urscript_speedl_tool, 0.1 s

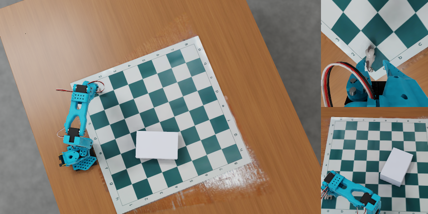R -227 1421 293, 5 99 10, -38 11 -92, 32. Camera 1498, 0 99 17, 100 0 0

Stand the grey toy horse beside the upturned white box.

speedl(in_tool([-0.009, -0.039, 0.059, -0.32, 0.08, 0.00]), a=5)
rq_move(180)
